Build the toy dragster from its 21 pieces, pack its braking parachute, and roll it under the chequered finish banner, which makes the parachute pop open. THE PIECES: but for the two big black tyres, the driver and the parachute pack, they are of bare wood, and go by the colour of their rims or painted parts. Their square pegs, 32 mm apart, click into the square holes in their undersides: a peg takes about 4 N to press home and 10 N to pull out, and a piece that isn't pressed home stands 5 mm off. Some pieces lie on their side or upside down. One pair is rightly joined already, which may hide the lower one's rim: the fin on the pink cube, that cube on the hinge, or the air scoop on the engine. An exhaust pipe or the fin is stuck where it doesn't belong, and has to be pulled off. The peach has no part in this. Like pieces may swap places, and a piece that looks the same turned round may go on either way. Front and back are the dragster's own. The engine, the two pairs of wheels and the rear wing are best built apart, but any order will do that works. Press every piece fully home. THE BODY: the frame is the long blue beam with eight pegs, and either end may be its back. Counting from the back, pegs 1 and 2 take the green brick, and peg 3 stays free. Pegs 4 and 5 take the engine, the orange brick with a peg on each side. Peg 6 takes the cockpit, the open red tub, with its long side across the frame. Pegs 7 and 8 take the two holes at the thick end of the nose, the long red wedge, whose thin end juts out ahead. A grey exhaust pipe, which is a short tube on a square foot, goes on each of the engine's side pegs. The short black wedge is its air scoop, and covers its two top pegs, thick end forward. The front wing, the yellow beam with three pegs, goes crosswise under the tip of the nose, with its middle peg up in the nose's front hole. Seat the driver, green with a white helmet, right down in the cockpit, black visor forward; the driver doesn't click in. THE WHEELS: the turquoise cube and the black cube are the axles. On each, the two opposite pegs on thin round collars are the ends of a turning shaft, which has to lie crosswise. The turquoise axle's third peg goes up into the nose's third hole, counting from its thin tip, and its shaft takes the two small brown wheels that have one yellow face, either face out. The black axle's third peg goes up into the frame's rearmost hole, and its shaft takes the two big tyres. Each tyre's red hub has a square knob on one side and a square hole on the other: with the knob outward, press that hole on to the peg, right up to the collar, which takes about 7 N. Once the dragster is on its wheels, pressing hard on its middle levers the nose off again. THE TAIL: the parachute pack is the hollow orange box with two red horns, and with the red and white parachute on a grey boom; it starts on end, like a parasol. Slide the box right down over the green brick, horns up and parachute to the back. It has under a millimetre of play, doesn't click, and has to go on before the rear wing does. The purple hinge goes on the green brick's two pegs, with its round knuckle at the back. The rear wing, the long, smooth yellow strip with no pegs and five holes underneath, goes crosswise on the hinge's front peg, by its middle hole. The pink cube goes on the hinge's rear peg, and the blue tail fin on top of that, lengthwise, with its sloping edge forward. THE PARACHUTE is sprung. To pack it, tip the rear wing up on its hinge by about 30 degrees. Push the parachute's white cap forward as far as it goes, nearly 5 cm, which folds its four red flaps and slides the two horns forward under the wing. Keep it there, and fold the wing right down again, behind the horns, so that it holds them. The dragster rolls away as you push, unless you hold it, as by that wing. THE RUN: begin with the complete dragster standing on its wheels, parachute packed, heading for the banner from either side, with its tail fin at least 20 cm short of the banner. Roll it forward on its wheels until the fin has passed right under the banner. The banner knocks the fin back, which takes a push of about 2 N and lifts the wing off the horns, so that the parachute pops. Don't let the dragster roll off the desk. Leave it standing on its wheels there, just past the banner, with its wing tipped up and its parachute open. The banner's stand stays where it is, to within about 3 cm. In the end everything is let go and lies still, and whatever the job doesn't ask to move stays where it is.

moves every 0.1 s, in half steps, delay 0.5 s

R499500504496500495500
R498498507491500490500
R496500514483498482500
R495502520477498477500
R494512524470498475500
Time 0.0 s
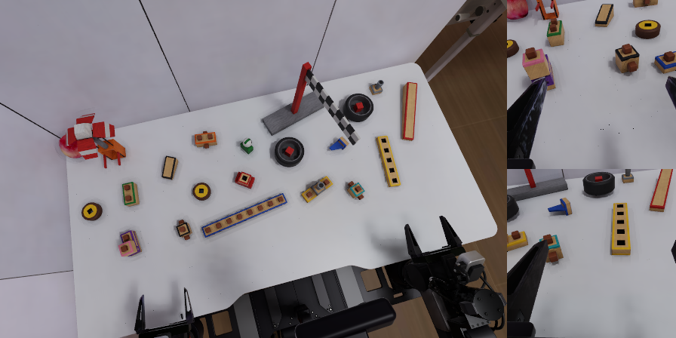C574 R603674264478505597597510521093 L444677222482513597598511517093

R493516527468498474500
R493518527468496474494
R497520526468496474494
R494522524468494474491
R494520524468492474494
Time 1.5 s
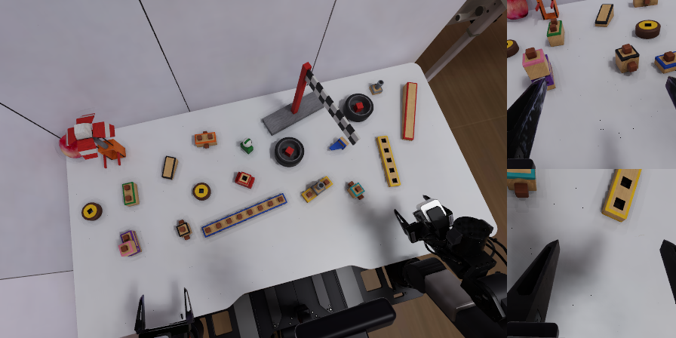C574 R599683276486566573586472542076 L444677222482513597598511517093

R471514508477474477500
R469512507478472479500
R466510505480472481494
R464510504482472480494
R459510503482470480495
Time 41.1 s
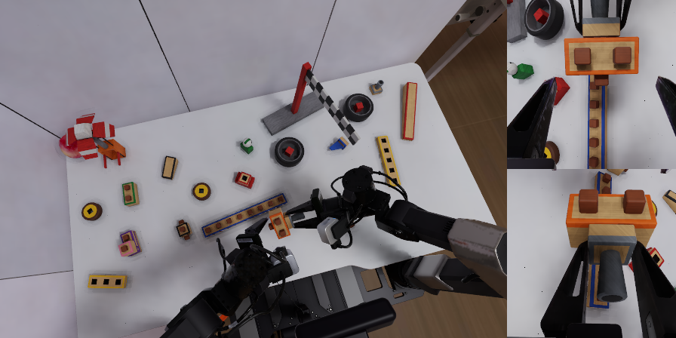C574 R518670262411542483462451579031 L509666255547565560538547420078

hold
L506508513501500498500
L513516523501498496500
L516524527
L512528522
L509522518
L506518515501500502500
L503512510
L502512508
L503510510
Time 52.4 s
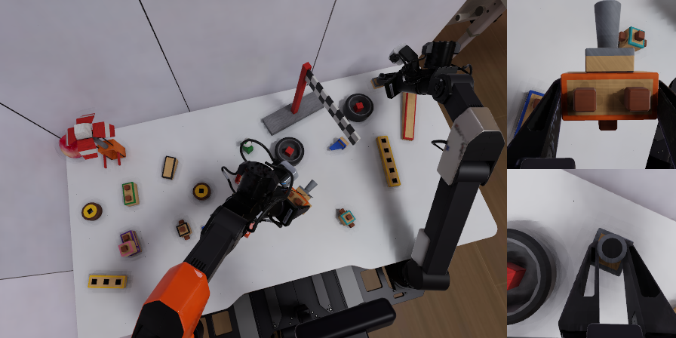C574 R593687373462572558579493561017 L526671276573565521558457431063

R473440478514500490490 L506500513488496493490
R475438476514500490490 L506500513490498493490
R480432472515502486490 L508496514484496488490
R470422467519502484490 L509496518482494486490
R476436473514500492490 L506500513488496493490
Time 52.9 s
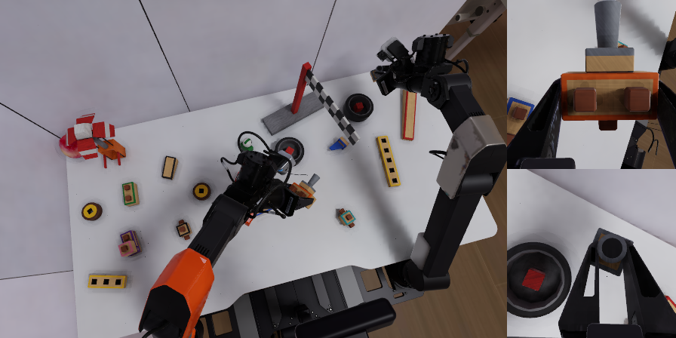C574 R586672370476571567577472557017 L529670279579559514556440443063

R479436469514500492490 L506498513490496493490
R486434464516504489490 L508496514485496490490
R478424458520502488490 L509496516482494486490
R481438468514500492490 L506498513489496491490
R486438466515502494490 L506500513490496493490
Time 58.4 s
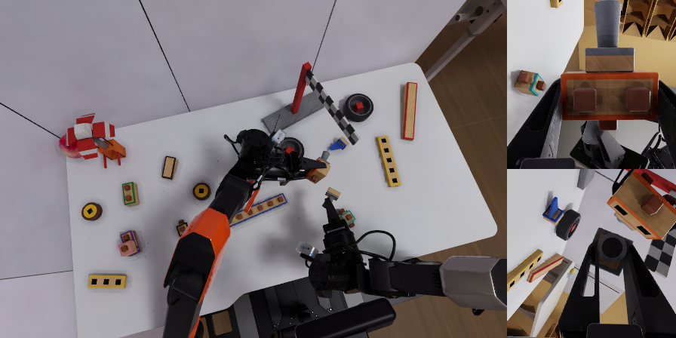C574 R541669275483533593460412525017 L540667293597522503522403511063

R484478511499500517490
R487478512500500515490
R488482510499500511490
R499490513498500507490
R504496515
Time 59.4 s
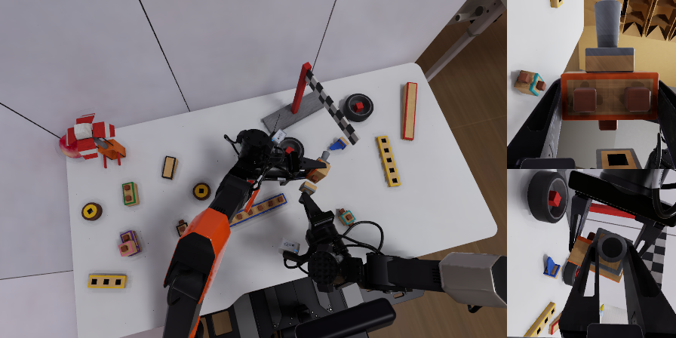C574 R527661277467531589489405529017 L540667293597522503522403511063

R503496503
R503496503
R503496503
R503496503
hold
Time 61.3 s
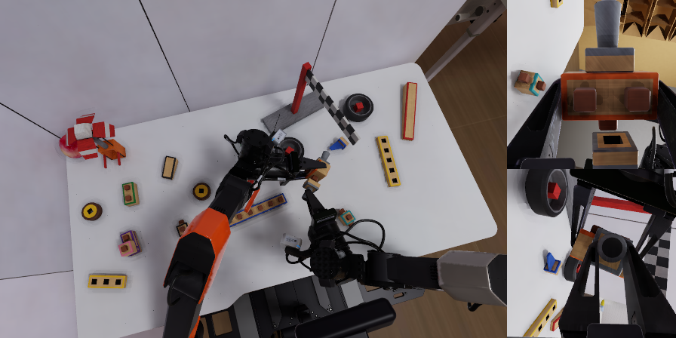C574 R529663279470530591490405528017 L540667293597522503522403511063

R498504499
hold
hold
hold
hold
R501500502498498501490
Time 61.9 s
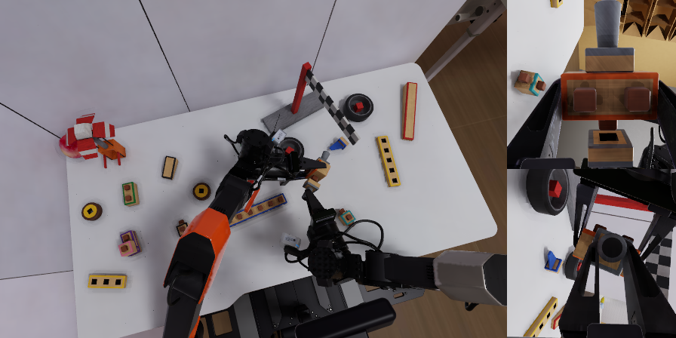C574 R529664279471530591490405528017 L540667293597522503522403511063

R502498506498496501490
R505498509
R510498512
R510498512
R510498512
R509498510
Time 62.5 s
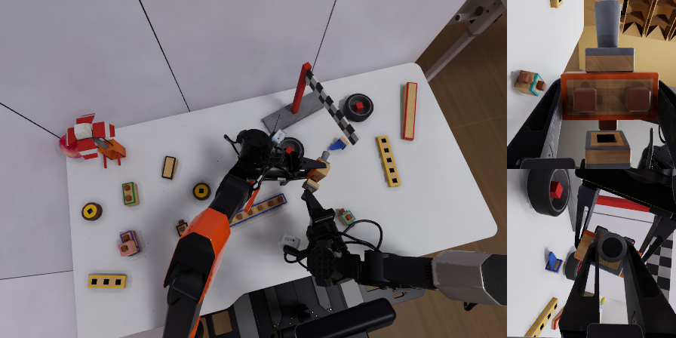C574 R528664279470530591490405528017 L540667293597522503522403511063

R509498510
R507498509
R506498507
R506498507
R506498507
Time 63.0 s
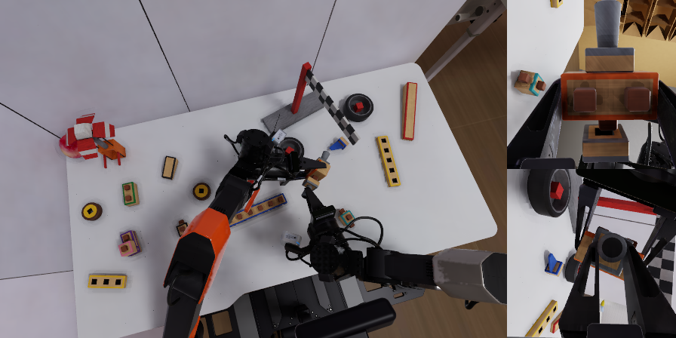C574 R529665281470531590489405529017 L540667293597522503522403511063

R505498505
R505498505
R505496505
R505498505
R505498503
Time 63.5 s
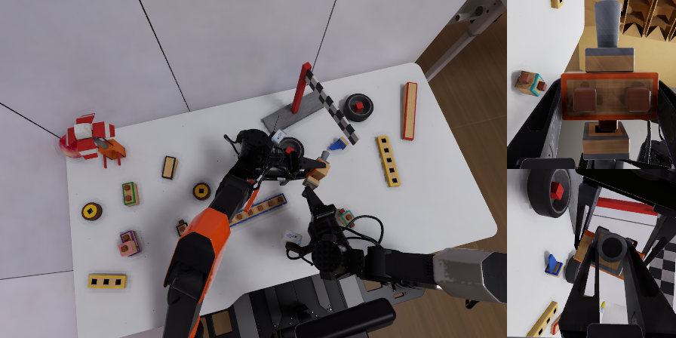C574 R529665281469531590489405529017 L539668293597523503522403511063

R503500503
hold
hold
hold
hold
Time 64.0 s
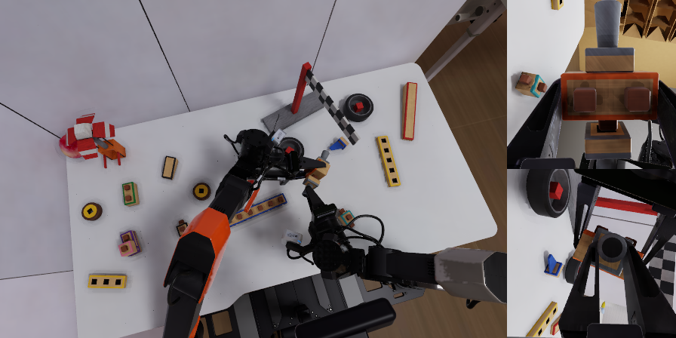C574 R530664282469531590490405529017 L539668294597522503522403511063

R500502500 L503500497
R503502503 L507498494500502500490
R506502507500502500490 L506496492
R509502510 L506494490
R511502511502504499490 L507494490
R514502515501506498490 L507490488501506498490
R514502515501506498490 L508490485501508498490
R514502515 L508490485499508496490
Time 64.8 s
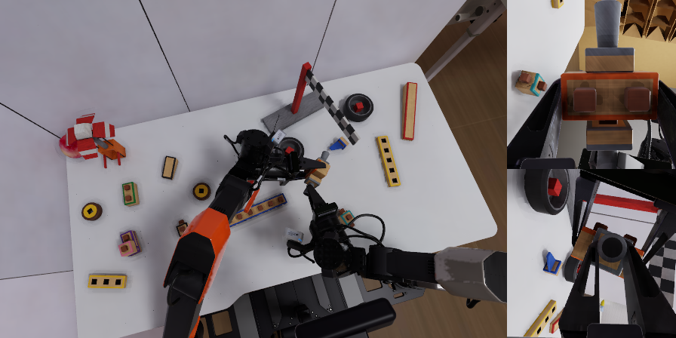C574 R530665282470531590489405529017 L539668293597523503522403512063

R511504509503504495490 L506492486499506498490
R508506508506506490490 L506492486499506498490
R508506508503510495490 L506492486499506498490
R508506508500514500490 L506492486499506498490
R508504508497508503490 L506492486497506497490
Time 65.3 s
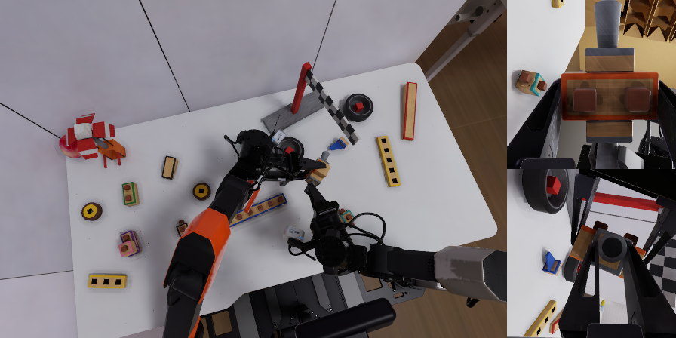C574 R531665283470530590490405528017 L539668293597523503523403511063

R511500511495502504490 L507492488499506496490
R511500511496498501490 L507492490
R511500511501498496490 L507492490
R511504511503504495490 L506492490
R511506509503508497490 L506496490
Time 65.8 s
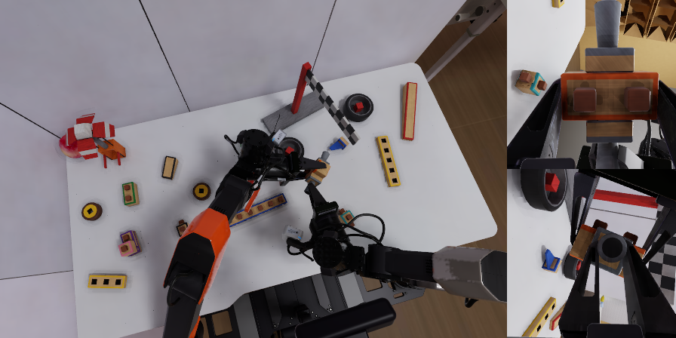C574 R531665283472530591490405528017 L539668293597523503523403511063

R509506510501508498490 L506494492
R509506510501508498490 L506494492
R509506510501508498490 L506496492
R509506510501508498490 L506496492
R511506509501506498490 L506498492
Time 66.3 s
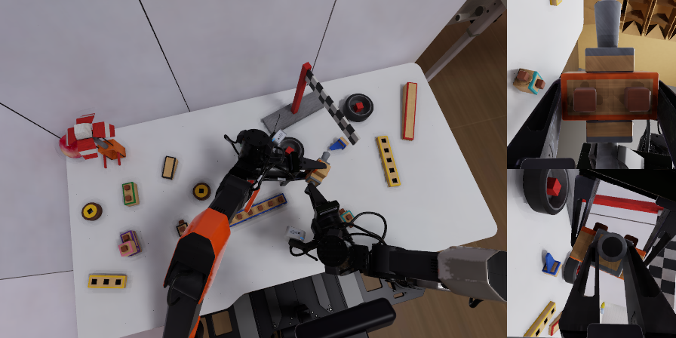C574 R531664283469531590489405529017 L540667293597522502522403511063

R511506509501506498490 L506496492
R509506510501506498490 L506496492
R509506510501506498490 L506496492
R509506510501506498490 L506496492
R509506510501506498490 L504496493
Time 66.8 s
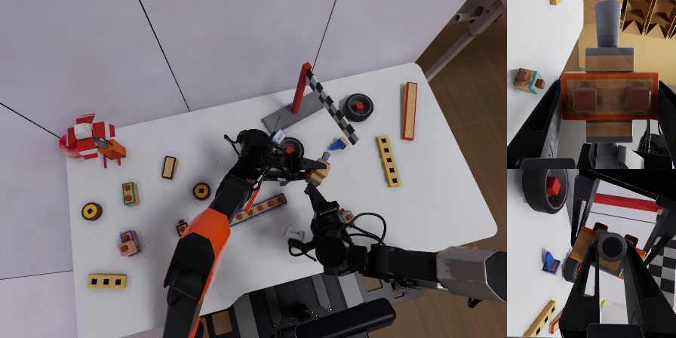C574 R531664283470530590490405529017 L540667293597522502522403511063

R509506510501506498490 L504496493
R509506510501506498490 L506496492
R509506510501506498490 L506496492
R506502507501504498490 L501498496500500500490
R503500503502502499490 L498500501
R498496499501500502490 L497500505502500501490
R497496497501498502490 L496502507
R494496493 L496502507
R493500491500500500490 L496504507
R494500493 L496504509
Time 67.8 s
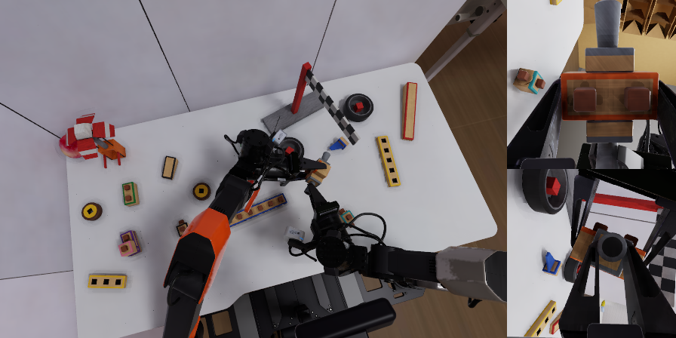C574 R531664283469530590490405528017 L540667293597522502522403511063

R495500495 L495506512501494502490
R495502495 L495506512501494502490
R495502495 L494506510501494502490
R495502495 L494506510
R495502495 L496504509
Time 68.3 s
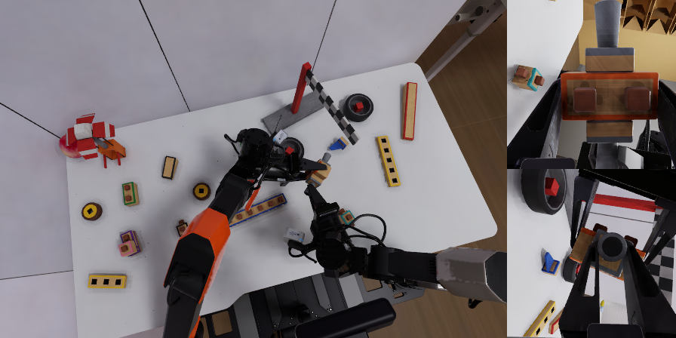C574 R531664282470529591490404528017 L540667292598522499522403510063

R496502495 L498504507
R496500495 L498504507
R497500497 L497502505
R497500497 L497500505
R497500497 L497500505
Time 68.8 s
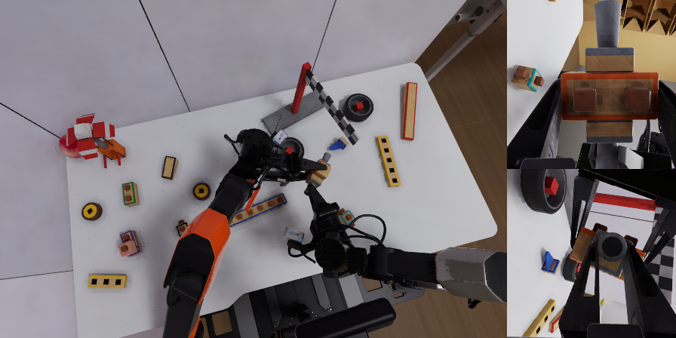C574 R531664282470529591490404528017 L540667292598522500522403510063

R497500497 L497500505
R497500497 L497500505
L497500505
L497500505
L499500504
L497500505
L497500505
R497498497 L499504504500498500516
R498494499501500502490 L499510504498498501516
R498494499 L499508504498500501513
R509496510 L501506489496506499500
R511496511502506499490 L489496484498506499500
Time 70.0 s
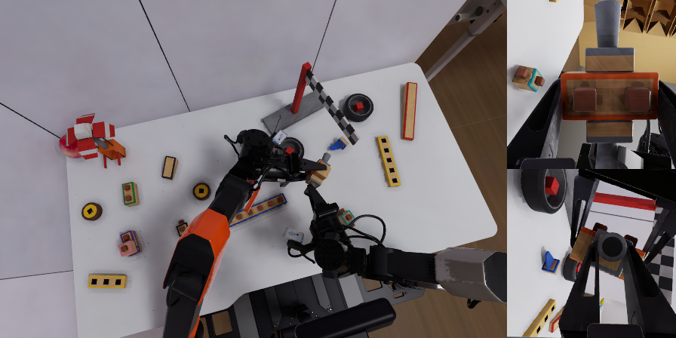C574 R531664282470529591490404528017 L540667292597522501522403511063

R511496511502506499490 L476488482498508499500
R509498510 L455484481496506499500
R507498509 L446482486495506497500
R504500507 L454484486495504497500
R504500505497496505490 L469490486489498505500
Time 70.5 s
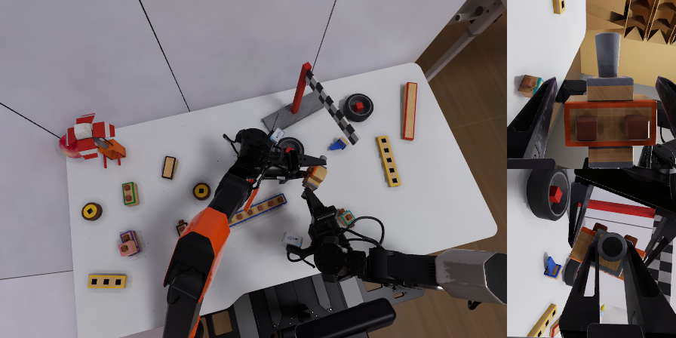C574 R529664280467530590490405528017 L539668295597523505523403510077

R505498503496490507490 L476490482482496511500
R510496499493482512490 L489486476479494514500
R512490497491478519490 L499480473478490517500
R518486497490476524490 L506482469476490517500
R518486497491474525490 L510482468475492515500
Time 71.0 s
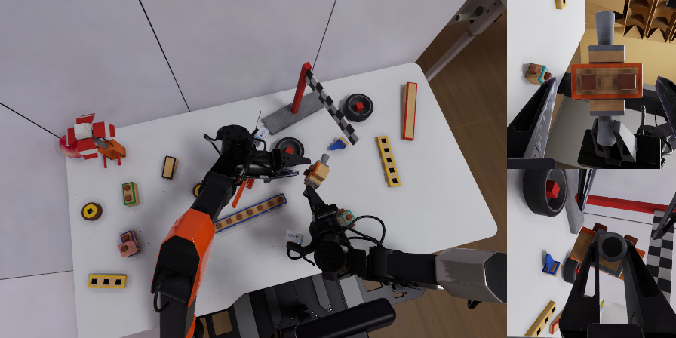C574 R530664281468530590491404528017 L528665294597524505523403511077

R520486498491474525490 L513488472477494515500
R520486498488474524490 L514494475477494515500
R521486500490476524490 L514494477482498509500
R521484500490478524490 L515494479487500506500
R519490501493484519490 L512500482490502503500
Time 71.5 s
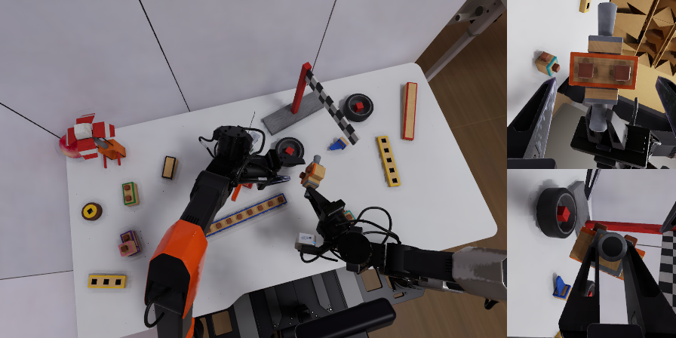C574 R530664280448532580497406535017 L525665292591541512536412531077

R516490504496488514490 L512500482493506498500
R509492504498494509490 L510500483495506497500
R505494505 L510500483495506497500
R502494499 L510500483495506497500
R500496500 L507500488
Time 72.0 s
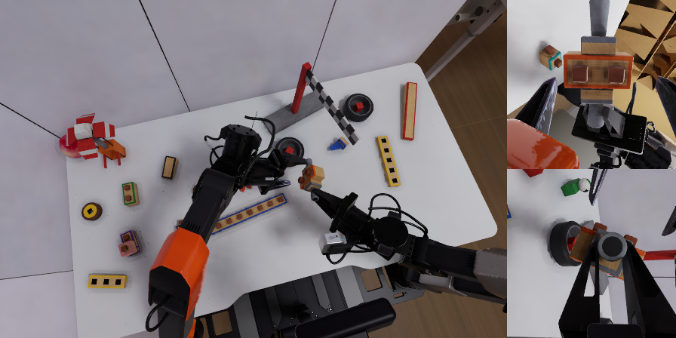C574 R533663278426527561504411545017 L525663291584552514542421545077

L504500493
L503500495
hold
hold
hold
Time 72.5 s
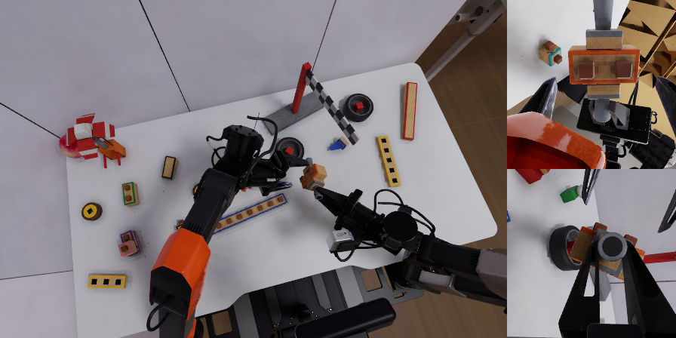C574 R534662279422525558507412547017 L526663289585552511542421545077

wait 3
L514506498501502502500
L528512496501504502500
L535518500
L533518505
L525514508
L521510507
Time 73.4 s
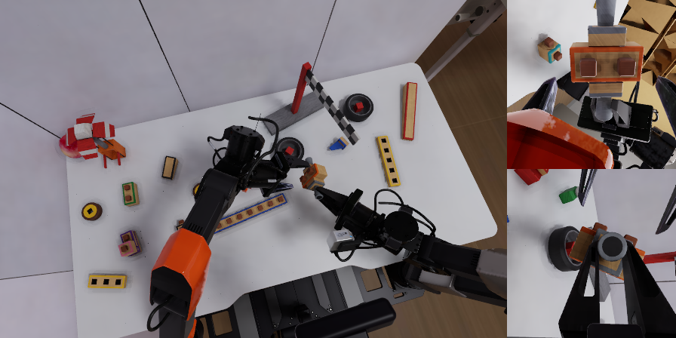C574 R534661279422524558507412547017 L527663288585552510542422545077

L512506505
L510506506
L512504507
L514506506
L512502505
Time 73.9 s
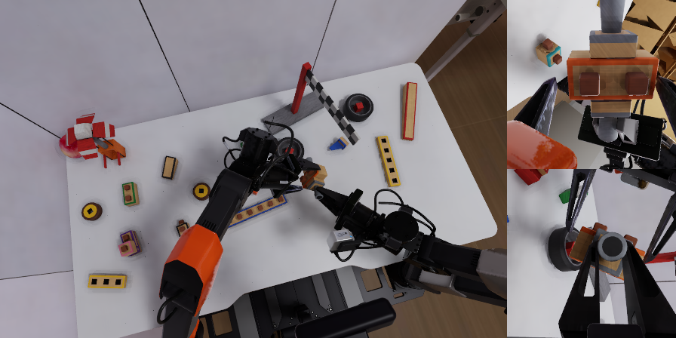C574 R534661279422524558507412547017 L533667288585552508544422545077

L505496505504500499460
L501490504504500499460
L499492502502498499460
L499494504502498499460
L501496504502500499460
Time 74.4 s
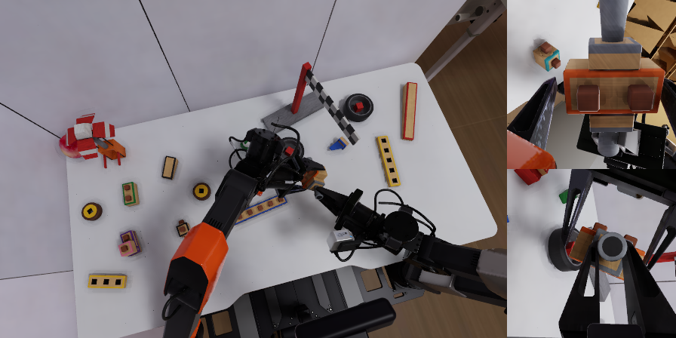C574 R534661279422524558507412547017 L536668288585552508544422545077

L499496504502500499460
L499496502
L499496504
L499498502
R502504499499500498517
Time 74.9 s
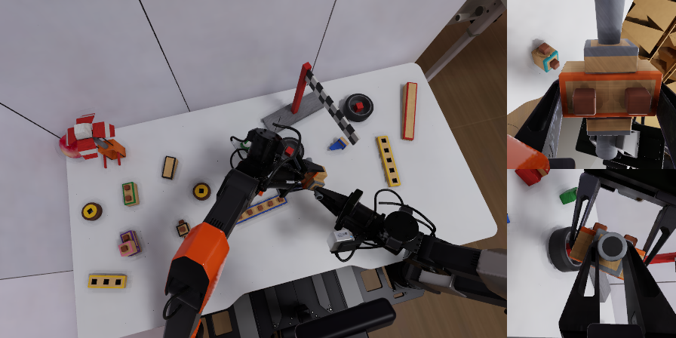C574 R534661279422524558507412547017 L537668289585552508544422545063

R501504498499500498517 L499498502
R501502498499500498514
hold
R513498486
R525496477
R533490468
R536486467
R523486477 L491508505502496506490
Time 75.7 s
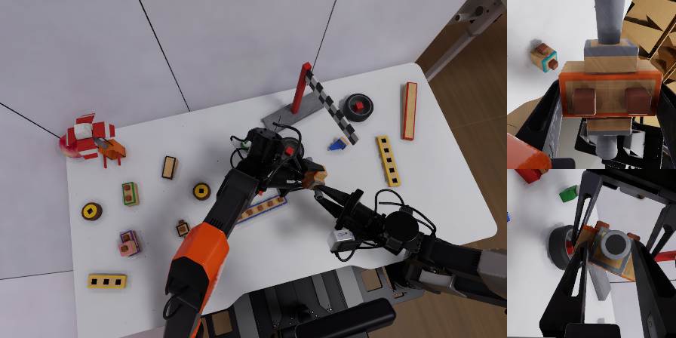C574 R534662279423525558507412547032 L537668289585552508543422545063

R509490487 L481514507503494512490
R500498494 L469522507504492522490
R499504496 L460526507506490528490
R499504496 L455520504507490531490
R499504496 L453516503507490533490
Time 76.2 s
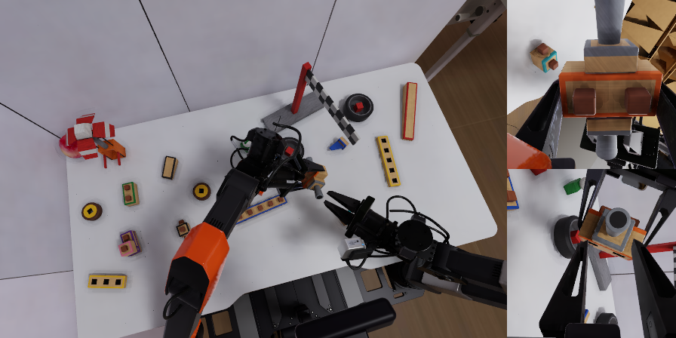C574 R540660275423525559506412547032 L537668289585552509544422545063

R499504496 L448510500505492534490
L448510498505494534490
L445506497505496534490
L444506493505496534490
L442504491503498534490
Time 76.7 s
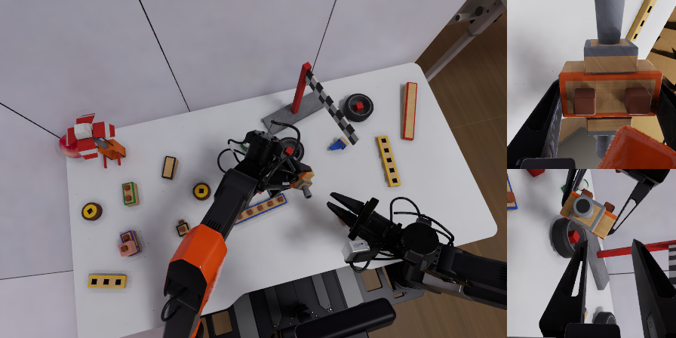C574 R541659274423524558507412546032 L528675291569570518557432545063

L441504489503500534490
L439506490503500534490
L439508488501500535490
L437508484500502535490
L437510484500502535490
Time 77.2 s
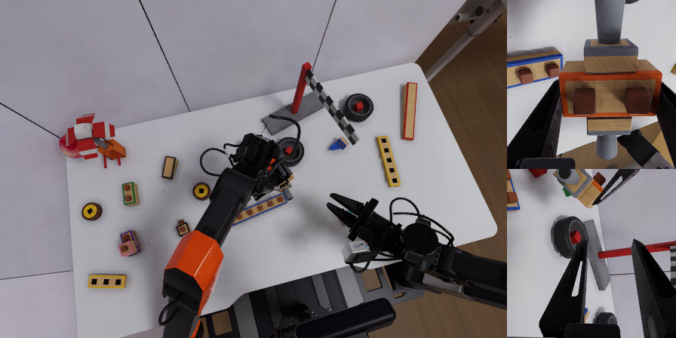C574 R541660274422525558507412547032 L514678290544587524574450545063

L439512484499502534490
L448514483498504530490
L458512485496504524490
L468512488497502518490
L473510491498502515490
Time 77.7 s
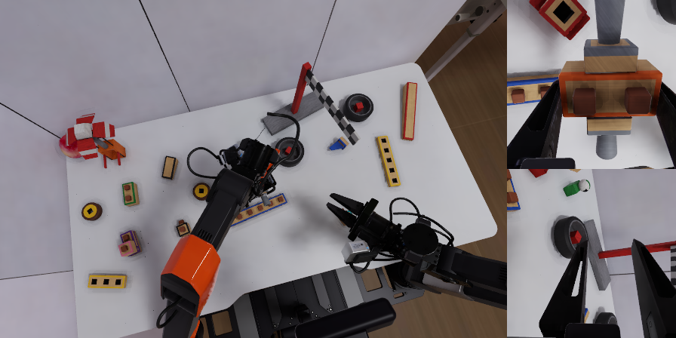C574 R541660274422525558507412547032 L499681287515596525587475543063

L475510492499502513490
L479506493501502510490
L489508497
L494512500
L496516499
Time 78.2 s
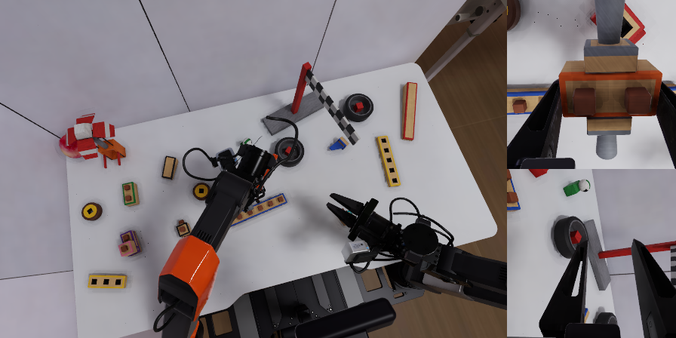C574 R541660274422525558507412547032 L488683285495597525591495541063

L495516497
L496510499
L496504499
hold
hold
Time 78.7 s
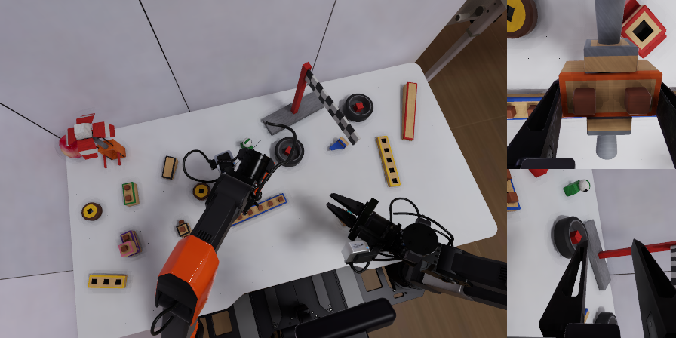C574 R541660274422525558507412547032 L486686284490596525592500540063

hold
hold
hold
hold
hold
